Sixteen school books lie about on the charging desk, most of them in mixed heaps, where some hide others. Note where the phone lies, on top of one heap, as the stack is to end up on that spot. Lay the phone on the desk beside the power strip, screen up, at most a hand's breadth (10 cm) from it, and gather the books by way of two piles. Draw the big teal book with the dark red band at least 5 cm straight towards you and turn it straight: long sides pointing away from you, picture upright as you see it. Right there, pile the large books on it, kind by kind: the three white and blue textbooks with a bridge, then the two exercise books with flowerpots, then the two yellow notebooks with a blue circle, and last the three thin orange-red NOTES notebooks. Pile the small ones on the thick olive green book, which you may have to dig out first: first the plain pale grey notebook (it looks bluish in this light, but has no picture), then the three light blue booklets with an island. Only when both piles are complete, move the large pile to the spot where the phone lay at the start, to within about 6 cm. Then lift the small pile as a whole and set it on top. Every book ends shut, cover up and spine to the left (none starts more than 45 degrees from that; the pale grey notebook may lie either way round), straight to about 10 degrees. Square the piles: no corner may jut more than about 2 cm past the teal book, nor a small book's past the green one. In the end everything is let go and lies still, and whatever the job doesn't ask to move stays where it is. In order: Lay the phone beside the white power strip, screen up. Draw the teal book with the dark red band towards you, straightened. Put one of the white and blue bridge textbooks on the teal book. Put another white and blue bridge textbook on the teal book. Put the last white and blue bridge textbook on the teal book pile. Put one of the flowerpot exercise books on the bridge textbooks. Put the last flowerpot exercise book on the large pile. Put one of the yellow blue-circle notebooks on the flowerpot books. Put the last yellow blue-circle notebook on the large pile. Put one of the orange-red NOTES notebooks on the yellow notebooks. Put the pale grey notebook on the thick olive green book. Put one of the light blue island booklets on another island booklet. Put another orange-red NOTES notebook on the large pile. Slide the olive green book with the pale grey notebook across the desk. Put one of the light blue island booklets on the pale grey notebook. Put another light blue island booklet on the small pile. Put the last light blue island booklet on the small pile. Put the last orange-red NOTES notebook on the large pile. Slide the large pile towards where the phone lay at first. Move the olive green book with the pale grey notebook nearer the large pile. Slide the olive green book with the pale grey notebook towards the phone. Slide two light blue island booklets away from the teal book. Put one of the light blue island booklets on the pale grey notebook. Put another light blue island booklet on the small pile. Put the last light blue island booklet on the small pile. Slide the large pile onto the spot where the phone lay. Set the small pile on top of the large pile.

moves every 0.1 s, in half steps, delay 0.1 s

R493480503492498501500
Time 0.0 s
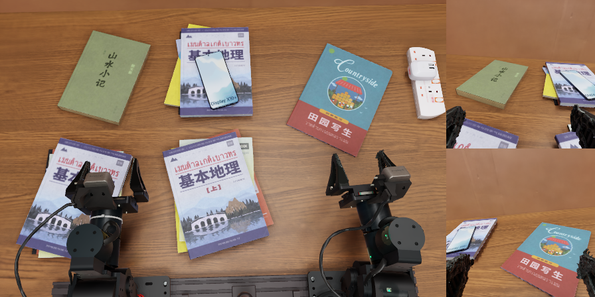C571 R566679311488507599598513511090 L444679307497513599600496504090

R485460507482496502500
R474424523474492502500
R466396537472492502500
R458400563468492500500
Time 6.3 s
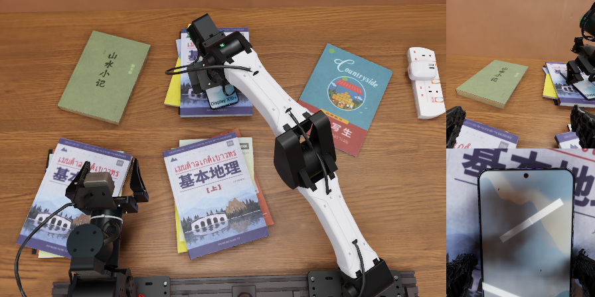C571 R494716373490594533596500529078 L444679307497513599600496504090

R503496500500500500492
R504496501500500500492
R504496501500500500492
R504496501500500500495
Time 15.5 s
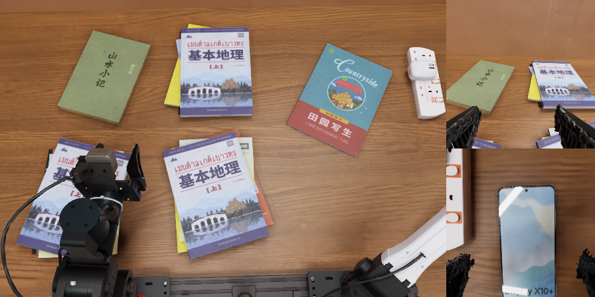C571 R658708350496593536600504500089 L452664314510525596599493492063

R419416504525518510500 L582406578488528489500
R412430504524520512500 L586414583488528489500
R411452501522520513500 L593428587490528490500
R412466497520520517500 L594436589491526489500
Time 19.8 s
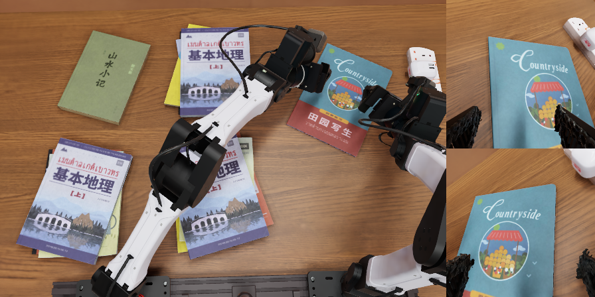C571 R594705354501561579587538469089 L557703373565561545574463444063

R502496501
hold
hold
R501518506500500500474 L506520502
R500540510500500500474 L513540502
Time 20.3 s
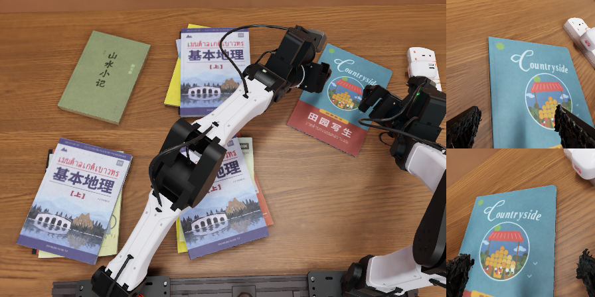C571 R594703356502558581588538471070 L558703374566560545574463443063

R498568506496500502487 L512560501
R496600495489500505500 L508568499
R495594489487500505500 L503556500
R495578489488500504500 L498546499
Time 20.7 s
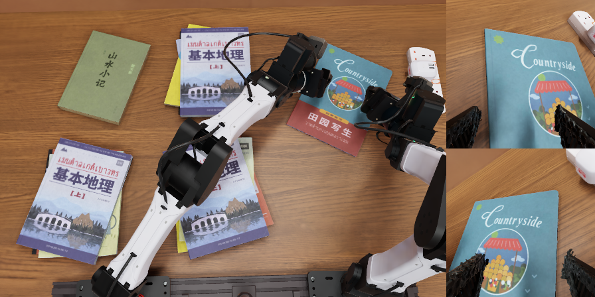C571 R594711357502558582588538471064 L560712374566560545573462443063

R497558490490500503500 L496534499
R497552490490500503500 L494530498
R495550489490500503500 L493532495
R497550490492500501500 L492536494
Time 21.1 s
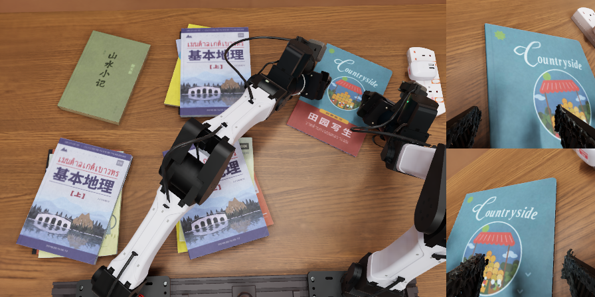C571 R594715357502558582588538471064 L561714375566559546573462443063

R495550489490500503500 L492538494
R496552488490500503500 L491540491497498505500
R496544488490500503500 L490538490497498505500
R496540488490500503500 L490536490495498507500
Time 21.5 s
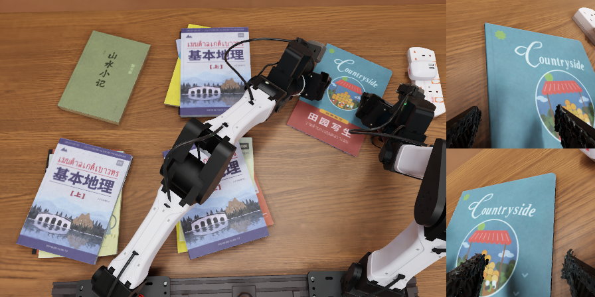C571 R594717357502558581588538471064 L561715375567558546572462442063

R495534489492500501500 L488532489495498507500
R495534489490500503500 L489530492495498507500
R495534489490500503500 L489530492495498507500
R497534490490500503500 L489528492495498507500
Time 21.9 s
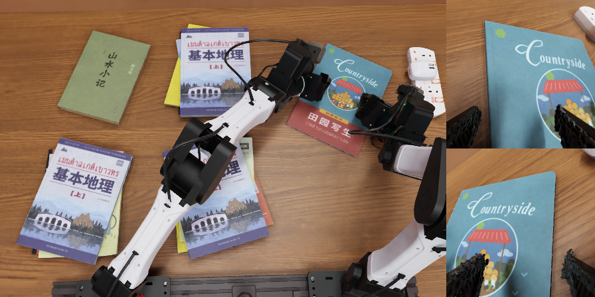C571 R594719357501559581588538471064 L561717375567559546573462443063

R497528490493500503500 L490526493495498507500
R499516494 L493516495
R499510494 L495510497
R499510494 L497506498
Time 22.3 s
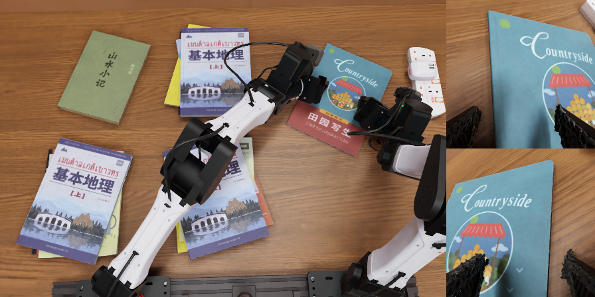C571 R594720356501560580587538470064 L560718374566560546574463443063

R499510494 L498506496
R499508494 L498506496
R499508494 L498506496
R499508494 L498506496
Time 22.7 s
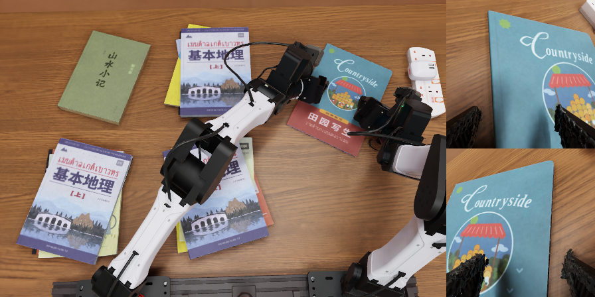C571 R594720356501560580587538470064 L560718374565560546574463443063

R499508494 L498504496
R499508494 L498504496
R501508496 L498504496
R499508494 L498504496
R501508496 L498504496
R501508496 L498504499
R500506497 L498504499
R500506497
R500506497
R500506497
R500506497
R500506497
R500506497
R500506497
R487500501 L510498493
R475494504 L519494484498498499500
R467490506500496503500 L529492476498502496500
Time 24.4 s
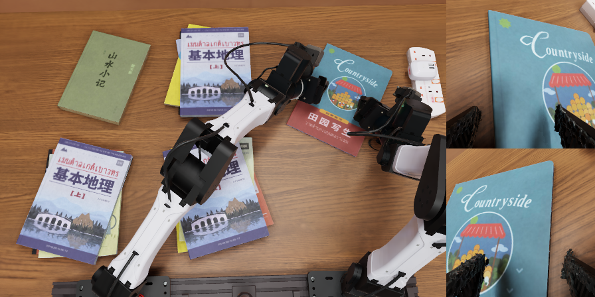C571 R594720356503560580588537469064 L560718374564561547575464444063

R460488508503490507500 L537490468495508494500
R450484509504484512500 L546488456493514490500
R441482510506480516500 L553482449490520486500
R433478512506476519500 L558482443487524484500
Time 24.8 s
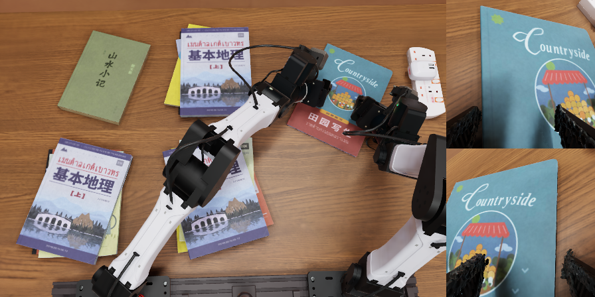C571 R592720357502560580588537470064 L562718372565561546574464443063

R426474514507472522500 L567478432487528481500
R428476508508470520500 L566470431488526479500
R432476503508470520500 L564464427488522479500
R433476497508464520500 L565458419489516480500
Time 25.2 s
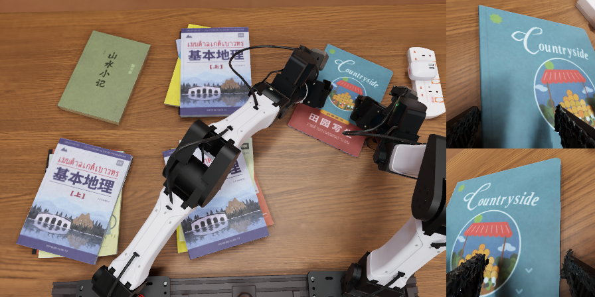C571 R592720357501560580588538471064 L562718371565561545574463444063

R435476491506460519500 L566450414491512479500
R438476481506454519500 L567452408492506480500
R441476476506452516500 L570452405494502481500
R444478472507450515500 L572452401494498481500
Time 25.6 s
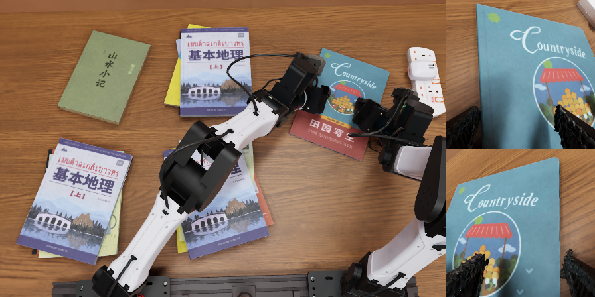C571 R592720354493560579589540478064 L561718366562561550578462450063

R445478471508450513500 L572452401494496481500
R446478469510450514500 L572452401493496478500
R448478470510452514500 L572450404495496477500
R448478470510452514500 L571450406495496477500
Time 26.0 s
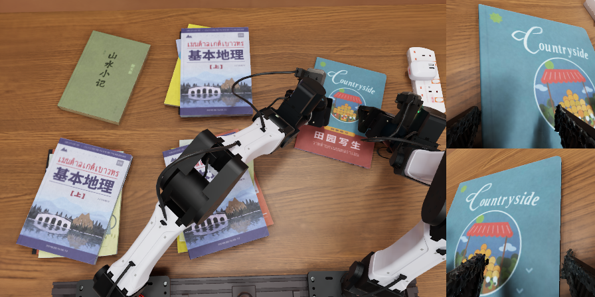C571 R593720349480560577591541492064 L560718357552562559585464462063

R449478471508454513500 L573450407493496475500
R451480473508454513500 L572448409493494475500
R452480471508456513500 L572450411494494474500
R453484469508458513500 L572450411494494474500
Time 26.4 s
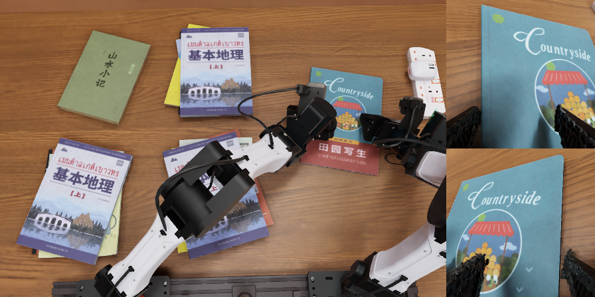C571 R593720345469560574591542504064 L560718349543562566590465474063

R455486470508460513500 L571450413494494474500
R456486472509460511500 L573450414492494473500
R456488472509462511500 L572450416492494473500
R458488476511464512500 L571450423492496473500
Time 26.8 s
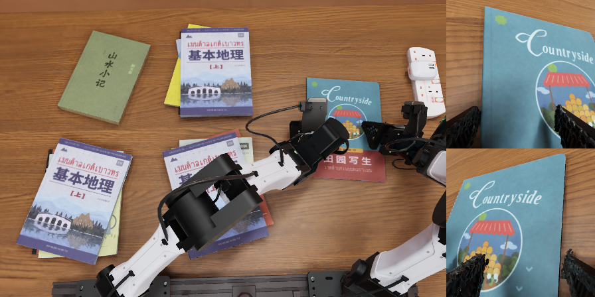C571 R593720341461560570590542513064 L560719343534562571593466485063

R459488478509466511500 L572450429494496471500
R460488484508472513500 L573448439493502468500
R460490487507476510500 L574448447493504468500
R475490494507484505500 L557466462495506477500
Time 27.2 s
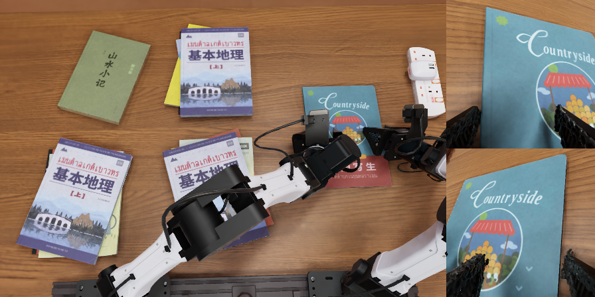C571 R593720339455559567588542522064 L560719337527561574594466494063

R487490501506490499500 L540484474497504483500
R504492505505496493500 L525488486498502489500
R519494508503500490500 L509494494499500492500
R533486519508500486500 L502490494499502492500
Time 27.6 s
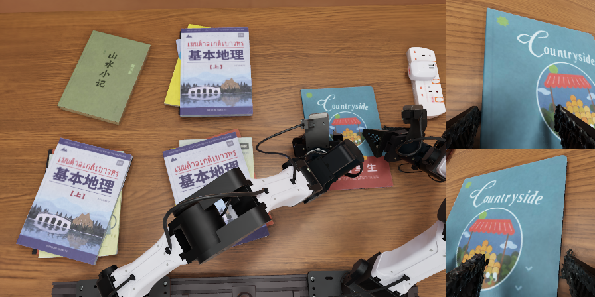C571 R593720338454559566588541525064 L559719336525561575594466496063

R548476526513500485500 L493488493499502492500
R558458539521500478500 L490476493499502492500
R567438547527502472500 L492462497499502492500
R560410550528502471500 L507432505502502487500
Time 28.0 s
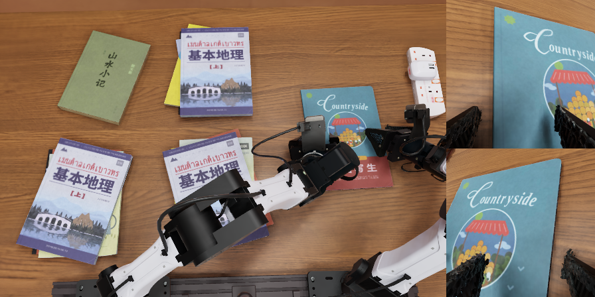C571 R597720339456560567589538524064 L556719334525562574595468496063

R552382554532500471500 L518404513503502482500
R523378523515498489500 L518384513504500483500
R497380493498498503500 L520366514504500483500
R502398501 L527370521508498479500
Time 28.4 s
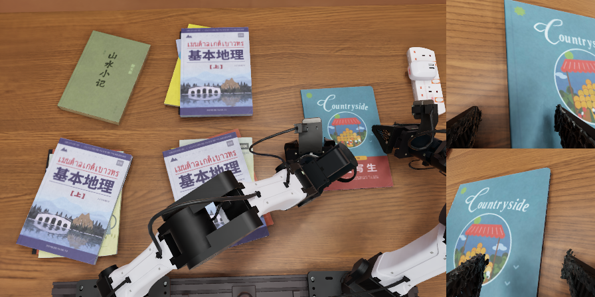C571 R595714335453564560587546519064 L553716331521568570597474496063

R520412527519496487500 L538380529512498472500
R528424537526496484500 L538398529512498472500
R526428536526496484500 L533410526511498474500
R526430533526498484500 L533410526511498474500
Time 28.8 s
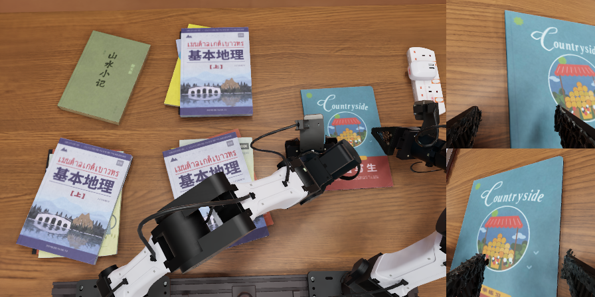C571 R595712335453565560587546519064 L553713331522567571596473496063

R526430533526498484500 L533410526512498476500
R521438529522498486500 L531418522511500478500
R514456522517498490500 L521440515509500484500
R505480511510498497500 L508474506503500492500
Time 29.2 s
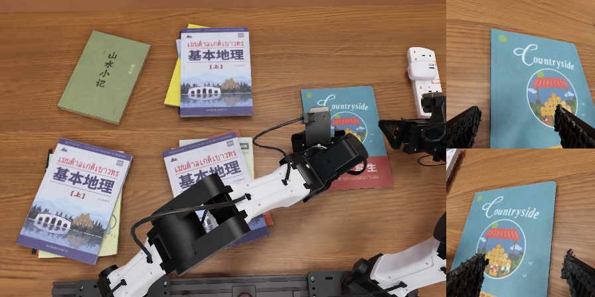C571 R598704339456562566589538523064 L558702334529561574593463494063

R499494502
L500510500
L499510502
L499508502
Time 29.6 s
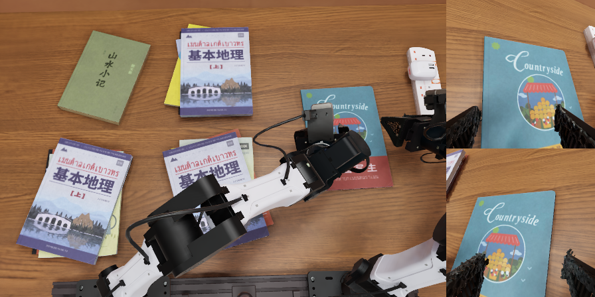C571 R598704339456561566589538524064 L558701334529561574592462494063

L499508502
L499508502
L499508502
L499508502
L497508500
L497508500
R478500489500500500489 L485492494499500502489
R457498482500500500489 L472478488499500502489
R423502463496498502494 L436476469496500502495
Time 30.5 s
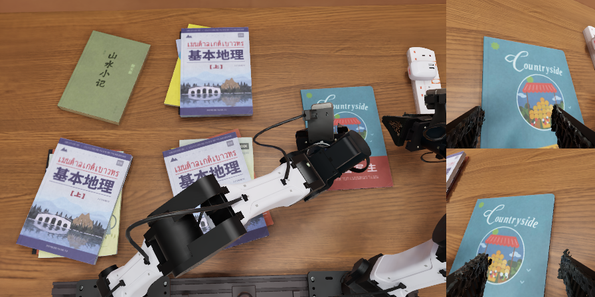C571 R597702339457559568590535526053 L558701334529561574592462494052

R397508455493498507500 L403472454493500500500
R383512447490498507500 L382474446488498496500
R381514443489498509500 L377482445485498494500
R381514443488498511500 L377494442483498493500
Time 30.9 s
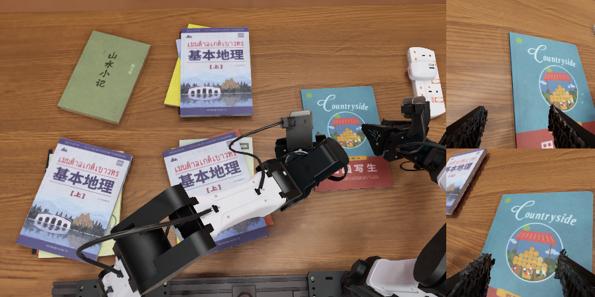C571 R577700331452557567588535533053 L538697324529566570593462497052

R384518443488500511500 L377502438480500493500
R385518441486502510500 L378506433479500495500
R386520439485502511500 L376508432479500495500
R391520443483504510500 L378510431479500495500
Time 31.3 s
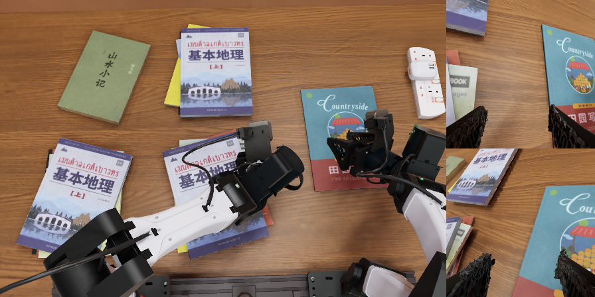C571 R555698322446554564584537540053 L518696315530571563591460502052

R396522443483506510500 L378512431476502495500
R399522446483508507500 L380514430476502495500
R402524448483510507500 L383514430477502494500
R405526450484512506500 L385518426479504495500
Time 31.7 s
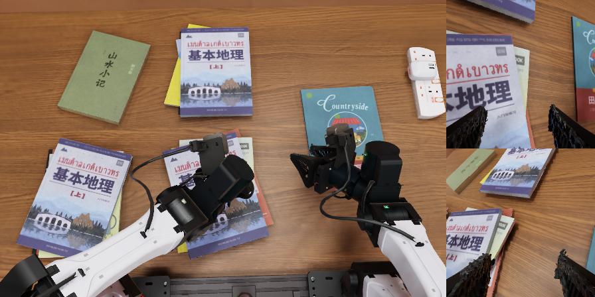C571 R536696314439551560579540546053 L500696307530577557590458509052

R410528454483516503500 L385518426478508497500
R423528460484520501500 L398518430482510497500
R434526468487522498500 L411518435487512498500
R458528480488526496500 L436520445491516499500
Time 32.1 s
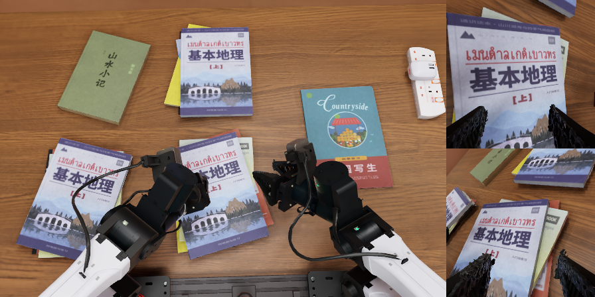C571 R517695305433550555575544550053 L480695297530581551588456517052

R473528490489526495500 L452522454494516501500
R494520505493524495500 L477522467496516502500
R505514511496520495500 L491524474496514502500
R508508513498516496500 L498524482495512504500
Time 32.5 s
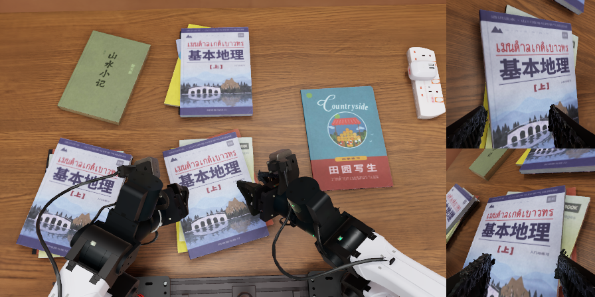C571 R513698302438553557578545543053 L474694294534579551588454513052

R505508511498510496500 L497526483494508505500
R504508508498508496500 L496526485494506505500
R504506508499508494500 L494526484494504505500
R503504507500506497500 L496522488495504504500
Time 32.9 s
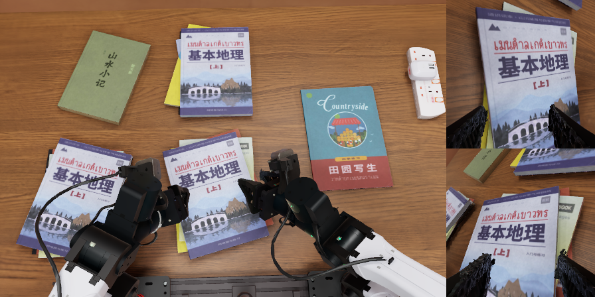C571 R513699303440554559580545540053 L474696293534581549589456512052

R501502506 L497512493
R502504501 L500504497
hold
hold
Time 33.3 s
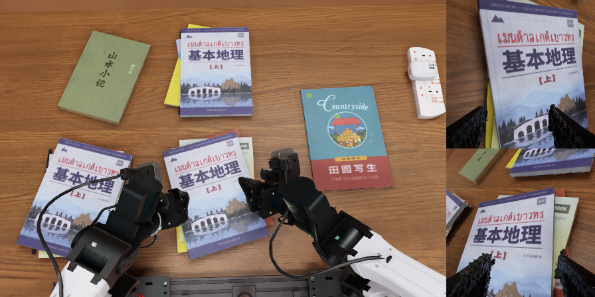C571 R514699303441555560581544539053 L474697292534581547589457511052

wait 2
R498504499 L499504502507494500500
R497510500 L500508503513488502500
R497516500500502500500 L501512508523480506500
R497520500 L498510513529472508500
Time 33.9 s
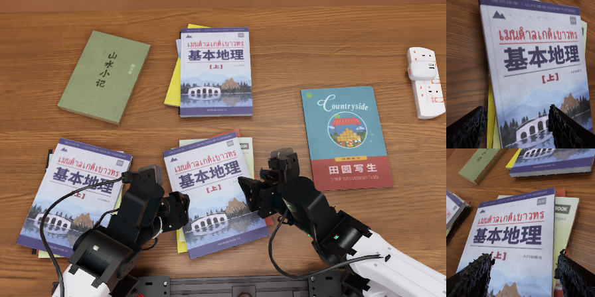C571 R513699304441554560581544539053 L475699291533579552590456509052

R501526498498506499500 L491512516532462510500
R505536496498506496500 L485512518535456510500
R509540494498506496500 L479510522537452509500
R513546492496506495500 L474510523540450509500
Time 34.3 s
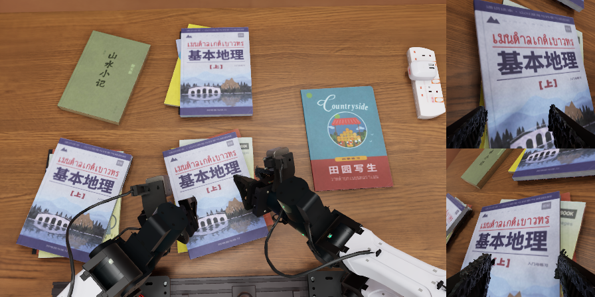C571 R511701305442552562581545538053 L477704291522570568591459512052

R514548490496508495500 L473508520540452509500
R514546490496508495500 L473504520541452507500
R516548492496506495500 L476504520538458505500
R517550493496506495500 L477506515533464501500
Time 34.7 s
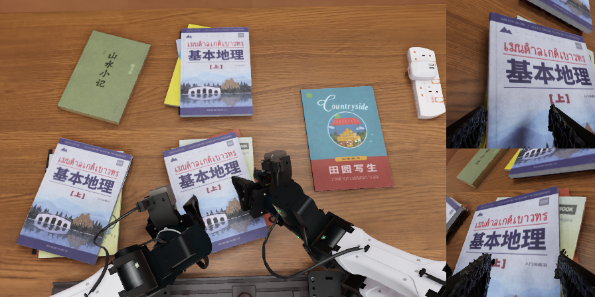C571 R510704305443551564581545536053 L476708293507560580590462521052

R519552491495504494500 L479506512524474500500
R518552488495502494500 L484508508518482498500
R518546488496502495500 L491506506514488498500
R518542488495502494500 L495504504510492500500
